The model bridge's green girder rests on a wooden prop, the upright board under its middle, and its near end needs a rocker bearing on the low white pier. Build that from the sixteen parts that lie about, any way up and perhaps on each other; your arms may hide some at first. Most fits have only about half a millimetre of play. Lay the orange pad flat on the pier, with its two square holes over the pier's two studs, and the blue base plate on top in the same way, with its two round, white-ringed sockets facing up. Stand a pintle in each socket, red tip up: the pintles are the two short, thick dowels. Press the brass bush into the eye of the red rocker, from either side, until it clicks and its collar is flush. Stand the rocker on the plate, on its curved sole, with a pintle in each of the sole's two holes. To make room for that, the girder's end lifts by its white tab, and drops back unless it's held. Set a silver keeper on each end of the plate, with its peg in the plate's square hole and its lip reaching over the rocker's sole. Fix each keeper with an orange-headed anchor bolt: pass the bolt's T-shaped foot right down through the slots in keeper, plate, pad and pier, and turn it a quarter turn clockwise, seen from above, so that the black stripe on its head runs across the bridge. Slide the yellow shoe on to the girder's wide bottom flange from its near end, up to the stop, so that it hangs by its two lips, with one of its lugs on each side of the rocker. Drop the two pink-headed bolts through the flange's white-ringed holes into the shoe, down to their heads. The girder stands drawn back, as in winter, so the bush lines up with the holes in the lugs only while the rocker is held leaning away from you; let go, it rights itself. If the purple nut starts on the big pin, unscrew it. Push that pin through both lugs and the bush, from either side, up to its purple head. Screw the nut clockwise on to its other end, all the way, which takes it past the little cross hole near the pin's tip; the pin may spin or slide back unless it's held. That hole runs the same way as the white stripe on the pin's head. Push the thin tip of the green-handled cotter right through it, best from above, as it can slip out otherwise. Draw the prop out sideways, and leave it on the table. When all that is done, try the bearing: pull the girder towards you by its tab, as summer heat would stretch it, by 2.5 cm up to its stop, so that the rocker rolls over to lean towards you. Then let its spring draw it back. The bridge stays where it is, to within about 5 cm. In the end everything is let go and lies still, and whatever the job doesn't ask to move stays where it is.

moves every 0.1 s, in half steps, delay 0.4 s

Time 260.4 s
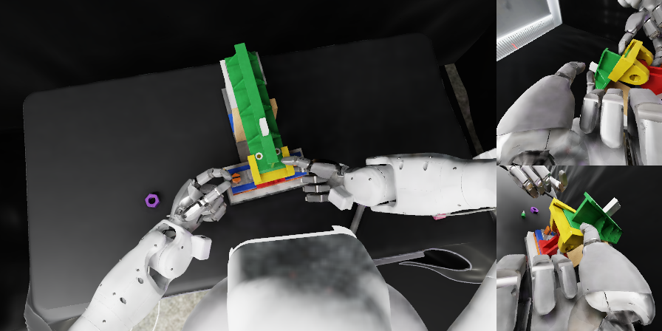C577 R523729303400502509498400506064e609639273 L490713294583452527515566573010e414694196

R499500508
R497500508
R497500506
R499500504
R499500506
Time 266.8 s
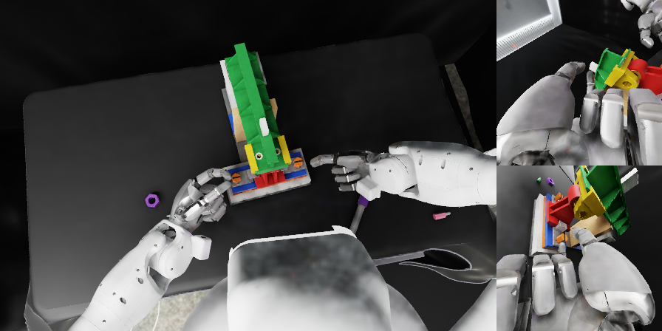C577 R543741308404527495474404490030e613639270 L490713294583452527515566573010e414694196

R582534492521480469500e519500485
R584534493519478468500e519500483
R584530491519476470500e519502483
R587528489521476471500e519500481
R584524493521476471500e519500481
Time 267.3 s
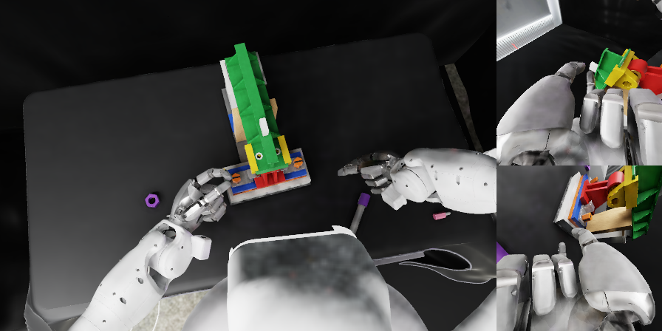C577 R561750306415551486455416470030e617639267 L490713294583452527515566573010e414694196

R582522492521474471500e519502481
R582518490521472471500e519502481
R579516488520472473500e519500479
R573512489518472474500e517502478
R567510486518470476500e517502478
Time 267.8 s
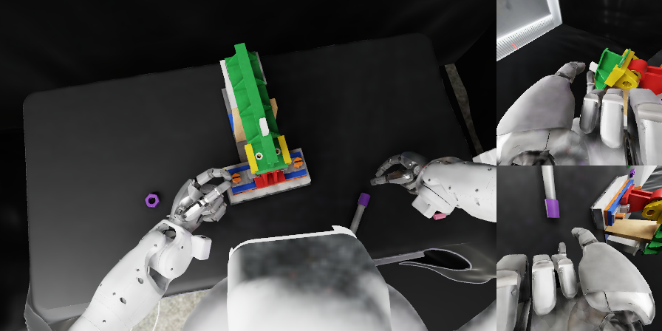C577 R586759303440578481444442441030e623640261 L490713294583452527515566573010e414694196

R563508485518470476500e517502478
R555506484517470480500e515502480
R551506483515470482500e515502480
R543504480515470482500e515502478
R538504477515470484500e513502480
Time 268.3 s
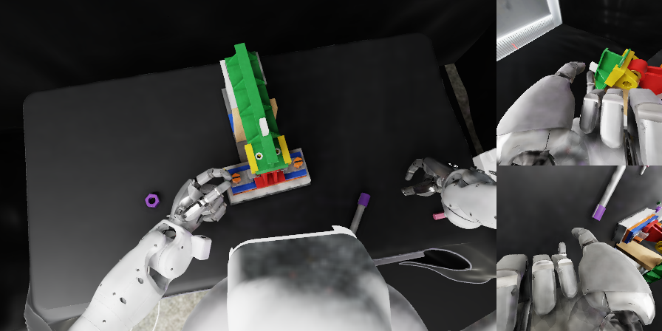C577 R606763299468593484453469417030e627640256 L490713294583452527515566573010e414694196

R532504477512470488500e513502480
R528502476510470489500e513502480
R522502473509472491500e511502481
R516504472507474491500e511502483
R514504474507476493500e509502483
